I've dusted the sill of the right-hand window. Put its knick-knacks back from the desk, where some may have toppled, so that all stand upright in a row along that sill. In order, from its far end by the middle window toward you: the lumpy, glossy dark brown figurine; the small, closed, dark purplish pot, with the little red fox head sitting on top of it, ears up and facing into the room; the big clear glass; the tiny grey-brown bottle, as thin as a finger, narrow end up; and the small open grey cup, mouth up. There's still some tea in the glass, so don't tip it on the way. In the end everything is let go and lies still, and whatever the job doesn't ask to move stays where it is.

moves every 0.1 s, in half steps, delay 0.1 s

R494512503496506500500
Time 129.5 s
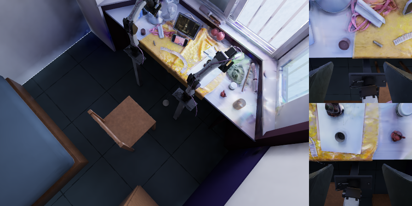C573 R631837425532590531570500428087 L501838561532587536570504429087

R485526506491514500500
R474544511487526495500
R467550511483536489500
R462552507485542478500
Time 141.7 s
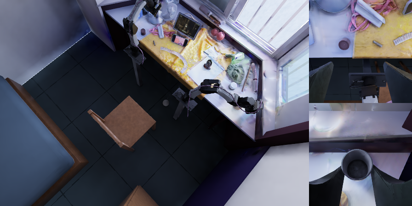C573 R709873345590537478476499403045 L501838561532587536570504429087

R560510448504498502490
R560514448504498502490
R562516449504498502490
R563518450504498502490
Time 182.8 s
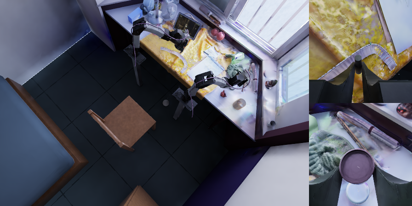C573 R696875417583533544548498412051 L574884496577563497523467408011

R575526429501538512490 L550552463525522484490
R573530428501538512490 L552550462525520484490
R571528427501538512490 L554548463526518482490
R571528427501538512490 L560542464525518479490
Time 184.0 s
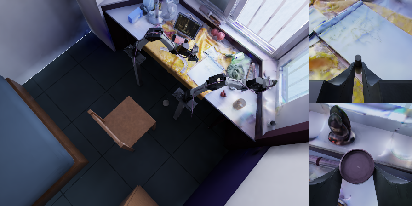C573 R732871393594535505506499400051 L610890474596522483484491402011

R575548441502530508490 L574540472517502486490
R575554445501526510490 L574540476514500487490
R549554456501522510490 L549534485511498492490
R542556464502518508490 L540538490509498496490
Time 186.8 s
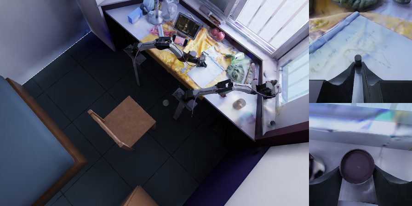C573 R755885383593537490489501401051 L631902467598512482482502402011

R496510498 L496514503
R496510498 L495514502
R496508498 L495514502
R496508498 L495514502
R496508498 L495514502
R496508498 L496514503
R496506498 L496514500
R498506499 L496514500
R498508499 L496512503
R498504499 L496512500
R498504499 L496512500
R500504500 L497512501
R500504500 L497512501
L497512501
R500504500499500502528 L497512501501500503528
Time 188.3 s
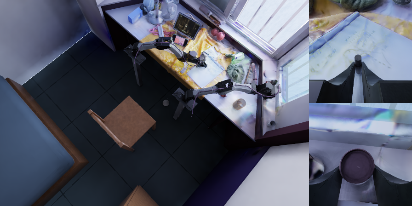C573 R755885383592537490489501401051 L631902467598512482482502402011

R500504500499500502528 L496512500501500503528
R502500501500500500523 L497506501500500500521
R507490508 L504476500
R506490510 L504478500
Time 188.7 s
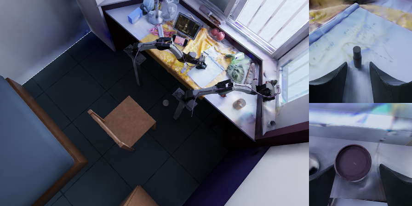C573 R753887381591540488488499401077 L630907467597515482482502402038

R506492510 L504478502
R506492510 L504478502
R494484511 L494470503
R481476510 L484462505
R443452512 L455436512
R408428514 L434408517
R399420514502496496500 L433394518499500497500
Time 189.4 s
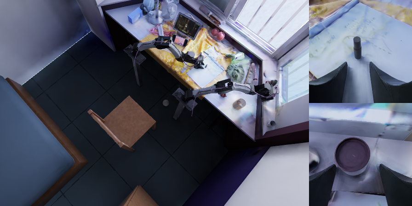C573 R748887381591541488488499401077 L624907468597518482481502402038

R410412515502494492500 L444380520498498495500
R419406520502490488500 L454368518499498490500
R422410522502486483500 L456364522499498490500
R419418524503482481500 L454370525498498492500
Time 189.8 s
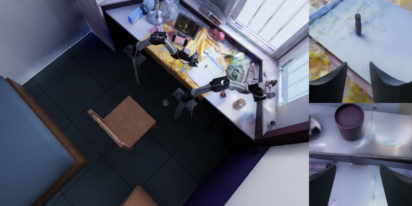C573 R732885382589545489489498401077 L610902471594528483481502402038

R416430525503478486500 L453378524498496495500
R415440522505476487500 L453382529498496495540
R416442525504476484500 L454384534500496496540
R416442521504476484500 L455384537500494496531
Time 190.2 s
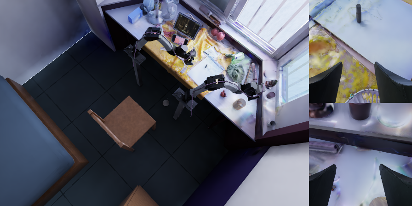C573 R717884385590544498498499400077 L598895474591537484481502402066

R416446516503478486500 L455384537498494495510
R417446514503478486500 L453388536498494495506
R416448516504478484500 L453392536498494495500
R416452516504478484500 L450394537500494496500
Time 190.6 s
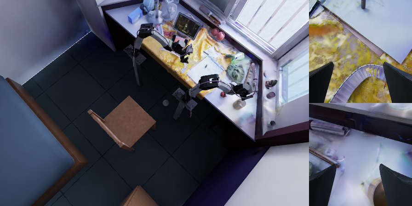C573 R703883386590543507508500400077 L587888479587547486483502401086

R415458518504478484500 L450396537499494497500
R415462518504478484500 L451396535500494496500
R417468519504476484500 L453398536498494495500
R419474520504476484500 L451402535498494495500
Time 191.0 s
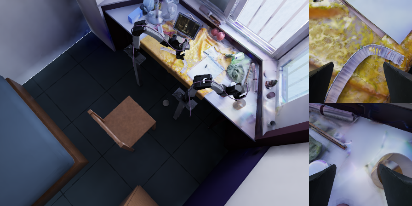C573 R688884388590541516516502401077 L575882484582556489485503401086

R418480522504476484500 L451404535499492497500
R420490522504476484507 L451404532499494497500
R421496523504476484507 L455400533498492495500
R423502524503474486500 L464386533499492488500
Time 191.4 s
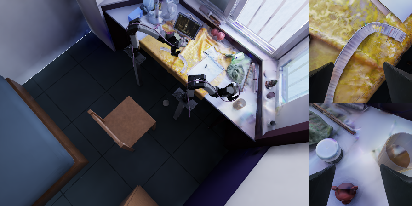C573 R675887389589538525526502403082 L561879489574567493487503401086

R435510524503476486500 L473382529499492486500
R451508523502478483500 L481384526498492483500
R459510521502480488500 L487394525498492483500
R465510518503482490500 L493404521499494481500
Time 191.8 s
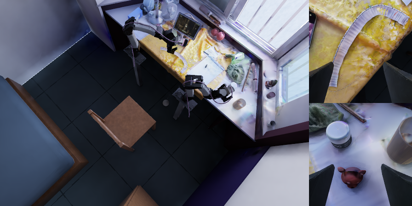C573 R665893391588535533535502406084 L551873493568573495490503401086

R474506515503484490500 L499408518497494480500
R479504514502486492500 L503412515498494478500
R484500512503490495500 L511416513499496477500
R488496509501492494500 L512418511499496477500
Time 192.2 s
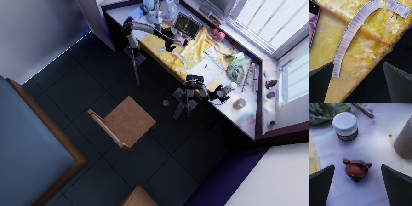C573 R661896393586533538540502408084 L547870495565576497491503400086

R491496509502492492500 L509420512498496478500
R489500508502492492500 L509420514498496478500
R489504508503492495500 L509418514498496478500
R489504508503492495500 L509418512498496478500
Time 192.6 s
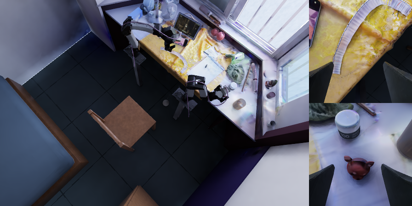C573 R660898393586532540542501409084 L545869495564577497492503400086

R492496507503494495500 L513422509497496476500
R494490506503496495500 L517424507498498474500
R497484505501496494500 L517428507497498476500
R497484505501496494500 L517430507497498476500
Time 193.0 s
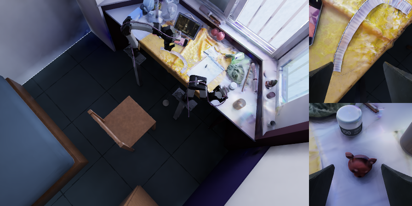C573 R659900393585532542543502410084 L544868496564577498493503400086

R497484505501496494500 L518430505497498476500
R497484505503496495500 L518432505497498476500
R498484504501498494500 L517440502498498478500
R502484501501498494500 L511464501498500487500
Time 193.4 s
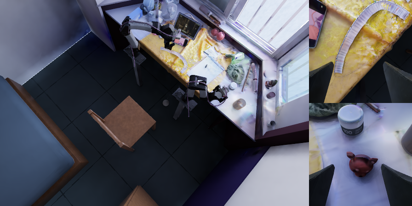C573 R658900394585531543544502410084 L545862497569573498494503400086

R502488501 L504486500
R500494500 L503498499
R502494501
R501498498
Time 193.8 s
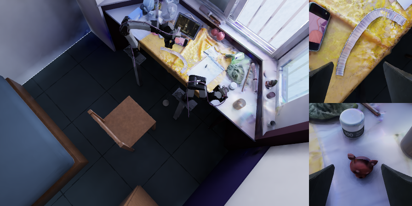C573 R658898394585529543545501411084 L546859497571570498495503400086

hold
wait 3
R504508500
R507516499
R513540500
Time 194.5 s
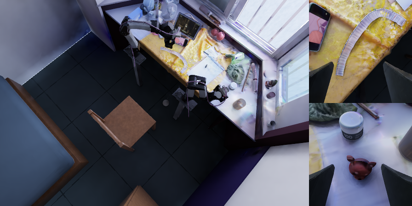C573 R659897394586527543545500411084 L546859497571570498495503400086

R517556502502502505500
R519566506502502508500
R520566509501502510500
R520552509501502507500
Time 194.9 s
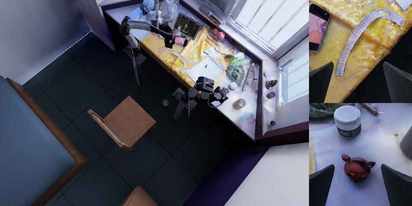C573 R662905394586527543545500411084 L546859497571570498494503400086

R524534506
R523516503
R519508503
R517502502498502499482
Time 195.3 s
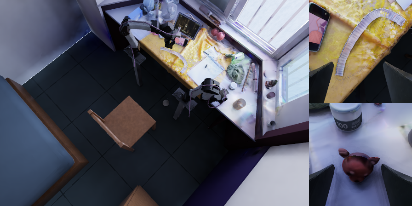C573 R662911394585529543545502411084 L547859497571570498494503400086

R518500501498502499482
R517500502498502499490
R515500501
R511504501
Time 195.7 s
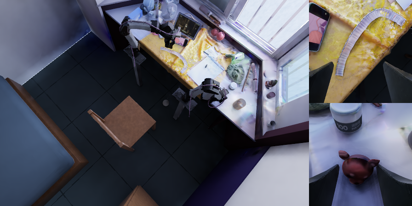C573 R663910395585529543545501411066 L547859497571570498494503400086

R505504498
R503504499500500500460
R500502500500500500460
R499502502502500501460
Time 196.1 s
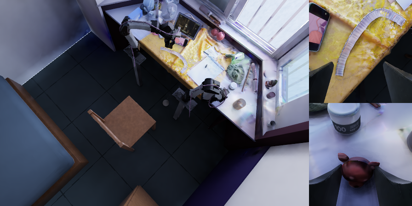C573 R664910395586529543544501410054 L547859497571570498494503400086

R499502502501500503460
R499502502501500503460
R499492502
R497480501
